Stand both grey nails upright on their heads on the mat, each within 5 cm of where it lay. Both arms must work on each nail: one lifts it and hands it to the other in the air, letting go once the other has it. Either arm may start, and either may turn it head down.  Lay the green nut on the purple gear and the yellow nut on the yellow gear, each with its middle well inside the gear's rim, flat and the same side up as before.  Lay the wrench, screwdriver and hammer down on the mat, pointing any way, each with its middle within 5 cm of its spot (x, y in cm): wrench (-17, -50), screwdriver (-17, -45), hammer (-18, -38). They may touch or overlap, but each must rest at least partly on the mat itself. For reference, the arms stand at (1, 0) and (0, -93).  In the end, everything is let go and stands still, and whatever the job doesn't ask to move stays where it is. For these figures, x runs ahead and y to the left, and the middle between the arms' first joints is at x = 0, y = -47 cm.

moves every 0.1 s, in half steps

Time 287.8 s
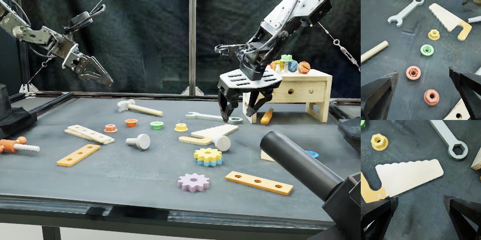C516 R532554450476588542414501449064 L457536467586550512518493402063

R500500500500500500469 L516476498501502502479
R500500500500500500469 L532450496501506504479
R500500500500500500482 L548426493500508503488
R511500511506508501500 L561422493501510502500
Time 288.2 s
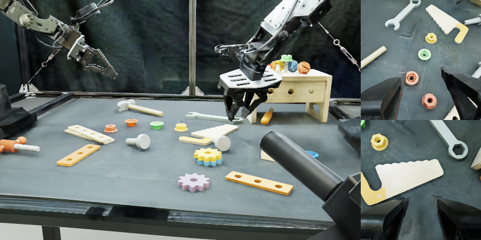C516 R532554450476587542413501450033 L462531466583554510516494401042

R523502523512518503500 L566426494502510503500
R529502528515520503500 L569432495504510505500
R531502527517520502500 L578446496501512504500
R528504524517520502500 L585462495502512506500
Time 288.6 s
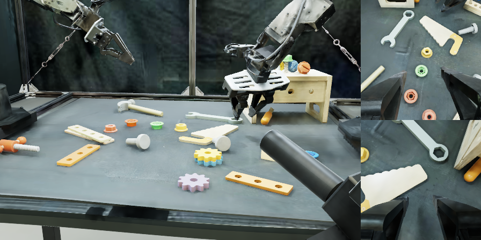C516 R537555455481583552407502463033 L473523465580559505508498400042

R527506522517520502500 L584470498498510504500
R527506522517518502500 L584484501500510503500
R527508522517520502500 L585498505500510503500
R526508520517520502500 L583502509500508503500
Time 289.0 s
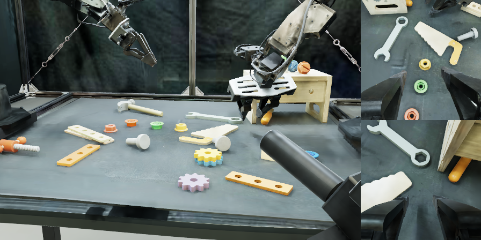C516 R541556459487578561403503475033 L484524465577563500501499400042

R525510519518520501500 L581512513500506503500
R525510519518520501500 L579516514500506503500
R525510519517520502500 L576518517498506501500
R526512518517520502500 L576520520500508500500
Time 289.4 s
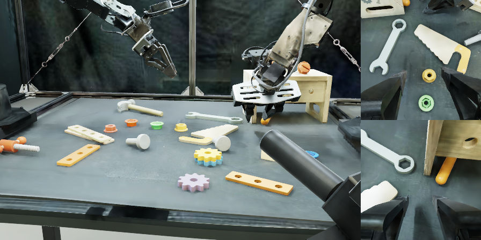C516 R547559463496571570400503491033 L498533467573568496495500400042

R526512518518518501500 L574522524500508500500
R525510516517518502500 L568518523500506500500
R517506509513512500500 L551502516
R516506508510510500500 L544496514499502496500
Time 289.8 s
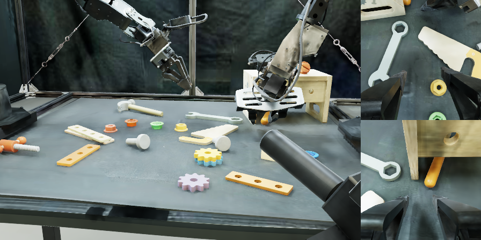C516 R550561466503565576400502502033 L506541470570571493491500400042

R513504507510508500500 L541494514
R511502507508508501500 L539492518501502494500
R509502505508508501500 L535488516501502494500
R506500505508506501500 L531484514501502494500
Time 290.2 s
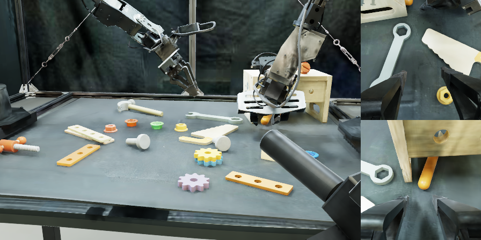C516 R553562467507562578400502508033 L511545472569572492489499401042

R505500504507506502500 L529480511
R502498503504504502500 L525476509501502494500
R501498502504502502500 L522478508
R502498503506504501500 L523474510501500494500
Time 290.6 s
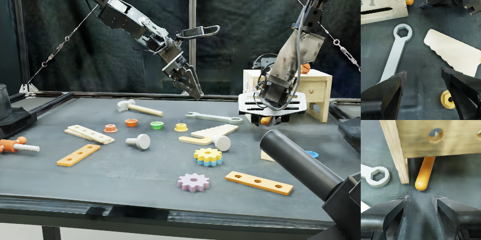C516 R554562468509561579401502510033 L513546473568573491488500401042

R502498503506504501500 L523474510501500494500
R501498502504504502500 L523474510499500493500
R498496501 L519472508499500493500
R496496501 L516470508499500493500
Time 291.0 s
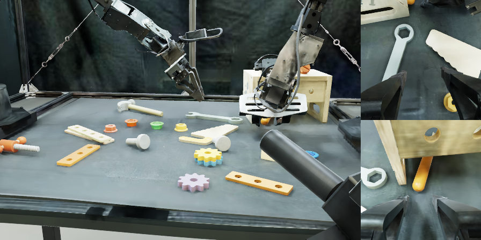C516 R555563468510560579401502512033 L514548474567574491487499401042

R496496501 L514466505501500492500
R496496501 L515466503501500492500
R494496499 L514466505501498492500
R494496499 L514466505501498492500
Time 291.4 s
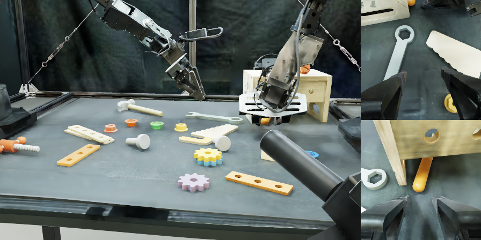C516 R554563468511560580401501512033 L514548474567573491487499401042

L511470504499498493500
L507476502
L504480502
L504486502
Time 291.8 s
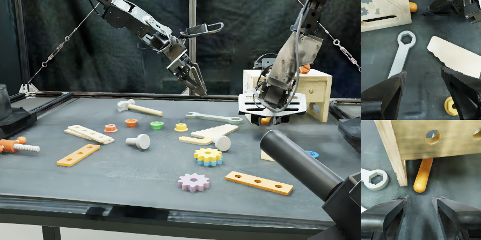C516 R554562469511559580401501513033 L516545474569572491488499401042

L503492500
hold
hold
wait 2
R504502512501498502500
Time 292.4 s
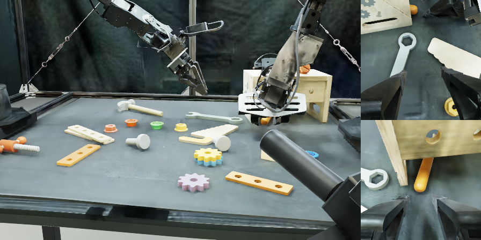C516 R554562468510559580401500512033 L516544474570571491488500401042

R508504524
R516506531
R523506533
R526504520
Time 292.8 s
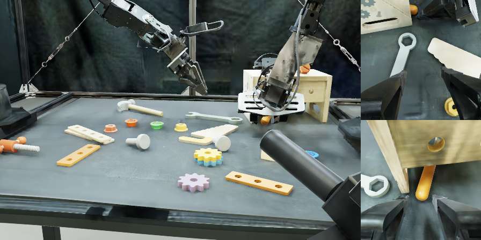C516 R554563472508559580401498511033 L516544474570571491488500401042

R527504509
R528502504
R526500500
R520498500
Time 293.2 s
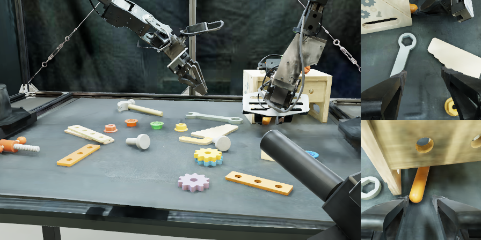C516 R557563473509559580401499511033 L516544474570571491488500401042

R516498505
R515498509
R513498510
R513498513
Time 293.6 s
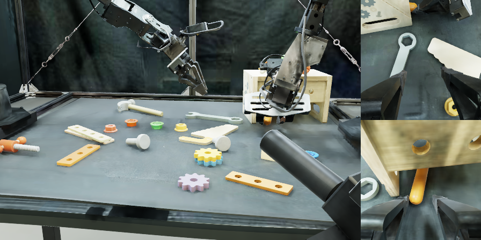C516 R558563473508559580401499511033 L516544474570571491488500401042

R512498516
R513500513
R512500509
R512500506
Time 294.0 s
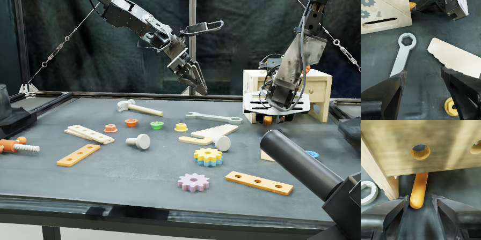C516 R558563475508559580401499511033 L516544474570571491488500401042

R511498504
R511498504
R507498502
R504500502
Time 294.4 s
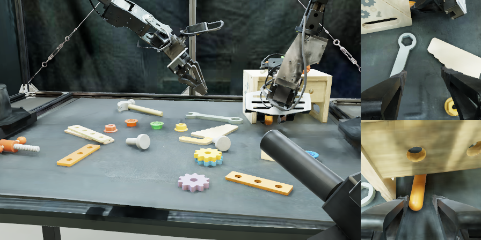C516 R559563475509559580401499511033 L516544474570571491488500401042

hold
hold
hold
hold
R500500500502500499467
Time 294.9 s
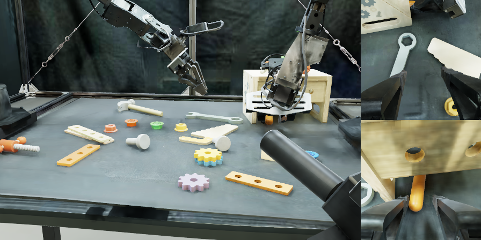C516 R559563476509559580401500511026 L516544474570571491488500401042

R502500499502500499467
R502500499502500499482
R499500498500500500482
R500502500500500500482
R496488472492500499490
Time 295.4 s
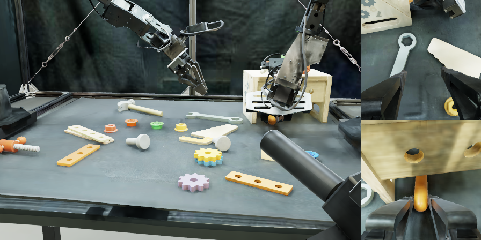C516 R559563476509559580401499512019 L516544474570571491488500401042

R490474445483500501490
R481464426478498504490
R481472446484500505490
R477472447481500508490
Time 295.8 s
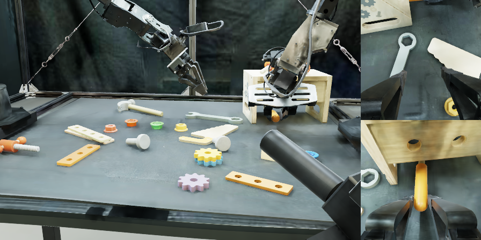C516 R559558466510567573401501512019 L516544474570571491488500401042

R475468438475500507490
R470464429472498506490
R464462427471496508490 L476504521503506508500
R465464429469494506490 L455508540507510515500
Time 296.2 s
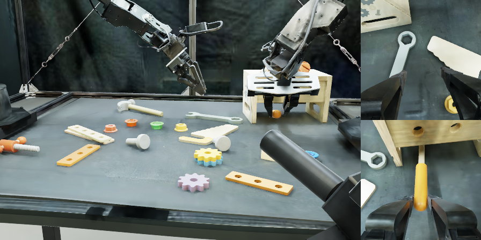C516 R557554456509577563401502512019 L515544475569572490486500401042

R462462428468494507490 L440510557510512520500
R460462432471488508490 L434516561511514524500
R457460435472482506490 L431518558511516527500
R460464442476480506490 L440518549508516524500
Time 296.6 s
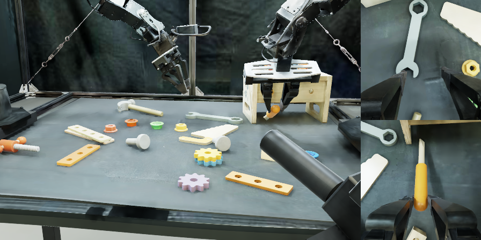C516 R553548445505587549400502506019 L505545485558581490478503402042

R456464450481474505490 L445514553510516525500
R453462456484468505490 L447508556511520527500
R460468468488474504490 L460506543512516521500
R460468471491468505490 L456512544511516524500
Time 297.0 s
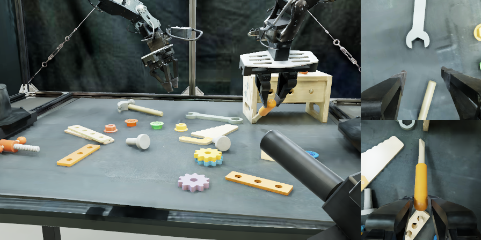C516 R548544438498592540401503489019 L494546495543590490468505405042

R456466473490460503490 L449520545513522530500
R451464472491454505490 L437526549514524535500
R449464474492454506490 L431530551514524537500
R450468478495456506490 L425532543513522536500
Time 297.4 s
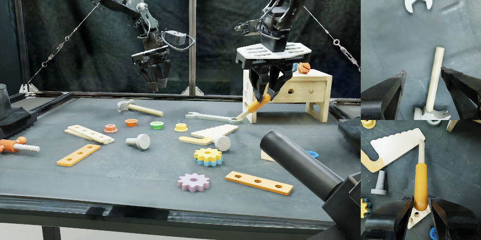C516 R543540434490594534407503463019 L483548503524597493455505411042

R455474481496460505490 L427528534512520531500
R461478485498468507490 L438526525508518527500
R466480489498474507490 L444524516506514521500
R467480490498478507490 L449526509505510519500
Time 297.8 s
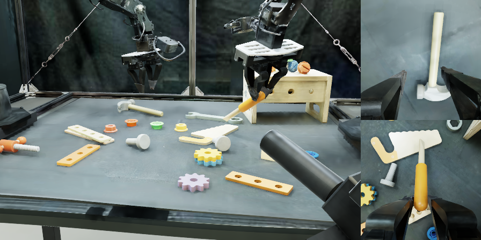C516 R539539432485594530416504446019 L474550508511599497447503415042

R470482490498482507490 L455522504504508515500
R472482494499486508490 L462516504503508513500
R474482495499488508490 L467514503501508512500
R474482495499490508490 L471512502500506510500
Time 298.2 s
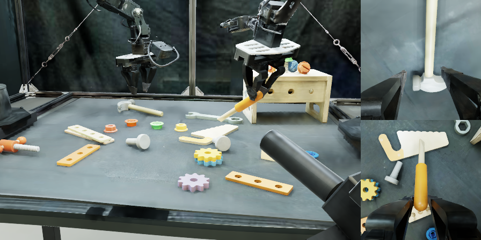C516 R538538431482594528420503440019 L469552509505600499444502417042

R476484496498492507490 L474512500501506507500
R476484496499492506490 L477510500501506507500
R478484497501492507490 L477510500501504507500
R476484496501492507490 L479510499501504507500
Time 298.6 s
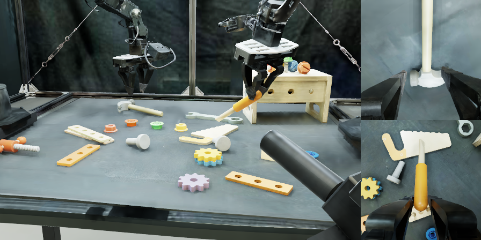C516 R537538431481594528422503437019 L466552510503600500442501418042

R478484494499492506490 L479510499501504507500
R479484496499494506490 L483510498499504506500
R479486496498496507490 L488508497
R479486496498496507490 L490508497
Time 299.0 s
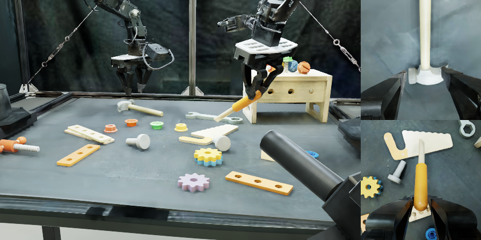C516 R537538430481594527423503436019 L465553510501600500442501419042

R480486498499496506490 L490508497
R480486498501498507490 L491508495
R484490499 L491508495
R490494500 L495506496
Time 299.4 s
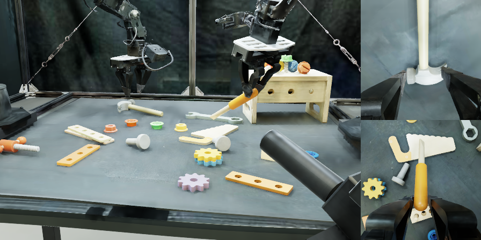C516 R535536430479594527424501435019 L464553510501600500441500419042

R494496499 L496504498
L497504500
hold
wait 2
R489500493500484500490
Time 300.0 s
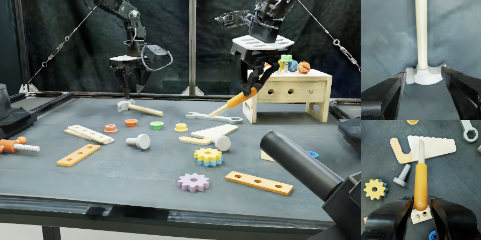C516 R534536430477594527425501434019 L464553510500600500441500419042

R476500486500468500490
R468502482500458500490
R467502480500456500490
R467502483500456500490
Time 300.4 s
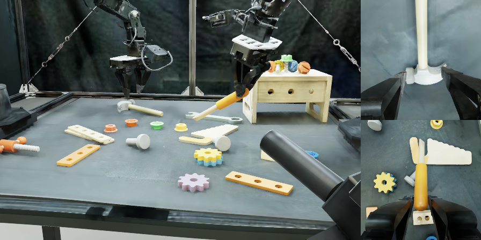C516 R530536427472593522441501419019 L464553510500600500441500419042

R465502481498458501490
R465502481498458501490
R465502481498458501490
R465504481498458501490
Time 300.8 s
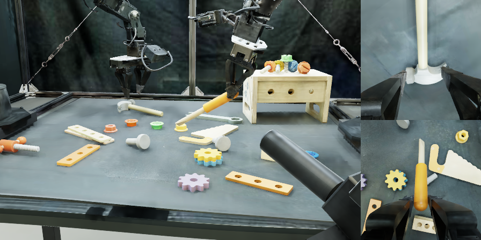C516 R523536424466593512469501405019 L464553510500600500441500419042

R464504483500458503490
R460506481498458507490
R461510479496460508490
R460510481496460511490
